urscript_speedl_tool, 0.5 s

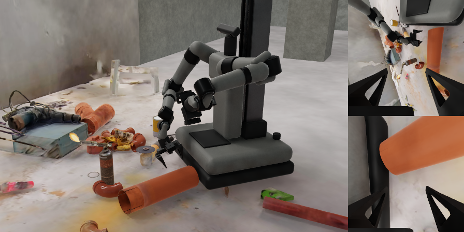R -1 868 1705, 41 89 -21, -88 32 -34, 89. L 38 523 1470, -31 61 73, 30 79 -53, 89. Camera 974, 0 34 94, 100 0 0

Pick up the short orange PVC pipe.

speedl(in_tool([0.012, -0.009, 0.072, 0.00, 0.00, 0.00]), a=5) # right
rq_move(1) # right
speedl(in_tool([0.000, 0.000, 0.000, 0.00, 0.00, 0.00]), a=5) # left
rq_move(0) # left
